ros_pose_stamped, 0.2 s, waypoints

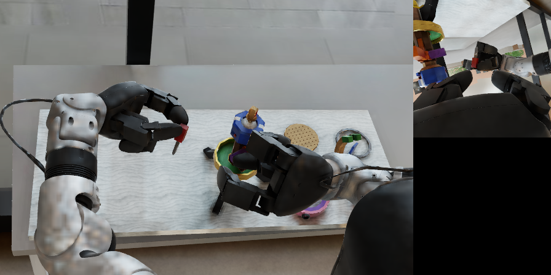R 258 60 220, 60 71 -38, -66 70 27, 26, tips -20 82 123, -19 116 116, -53 60 56. L 336 118 195, -48 -88 -3, 85 -46 -27, 10, tips 1 74 125, 0 91 128, 42 40 58. Camera -135 202 780, 61 -16 -78, -8 -99 14
right_pose: {position: {x: 0.2579, y: 0.0599, z: 0.2200}, orientation: {x: -0.234, y: 0.797, z: 0.306, w: 0.465}}
right_gripper: {position: 0.0264}
right_thumb: {thumb_x: -0.0200, thumb_y: 0.0822, thumb_z: 0.1235}
right_index: {index_x: -0.0187, index_y: 0.1163, index_z: 0.1157}
right_middle: {middle_x: -0.0534, middle_y: 0.0599, middle_z: 0.0565}
left_pose: {position: {x: 0.3358, y: 0.1181, z: 0.1950}, orientation: {x: 0.562, y: 0.447, z: -0.642, w: 0.269}}
left_gripper: {position: 0.0104}
left_thumb: {thumb_x: 0.0007, thumb_y: 0.0738, thumb_z: 0.1251}
left_index: {index_x: -0.0001, index_y: 0.0909, index_z: 0.1282}
left_middle: {middle_x: 0.0423, middle_y: 0.0404, middle_z: 0.0584}

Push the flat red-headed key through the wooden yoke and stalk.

right_pose: {position: {x: 0.2583, y: 0.0605, z: 0.2211}, orientation: {x: -0.230, y: 0.798, z: 0.307, w: 0.465}}
right_gripper: {position: 0.0223}
right_thumb: {thumb_x: -0.0201, thumb_y: 0.0819, thumb_z: 0.1235}
right_index: {index_x: -0.0191, index_y: 0.1175, index_z: 0.1160}
right_middle: {middle_x: -0.0533, middle_y: 0.0599, middle_z: 0.0564}
left_pose: {position: {x: 0.3197, y: 0.1074, z: 0.2060}, orientation: {x: 0.453, y: 0.377, z: -0.752, w: 0.296}}
left_gripper: {position: 0.0000}
left_index: {index_x: -0.0001, index_y: 0.0910, index_z: 0.1283}
